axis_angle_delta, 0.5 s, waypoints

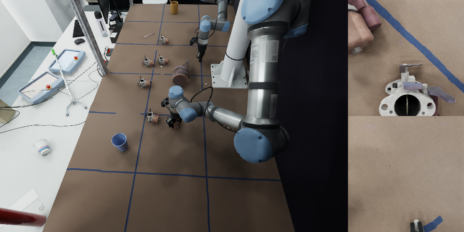R 205 -177 13, 0 0 -100, -49 -87 0, 7. L 388 476 20, 0 0 -100, -74 -67 0, 66. Camera 364 1093 1017, 3 -56 -83, -100 -4 -1

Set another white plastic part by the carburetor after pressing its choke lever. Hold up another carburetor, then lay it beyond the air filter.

right position: 0.0 0.0 9.2; rotation: -0.99 0.04 0.09 0.3; gripper: 0.0
left position: 0.1 -0.5 5.1; rotation: -0.47 -0.77 -0.44 5.7; gripper: 2.6
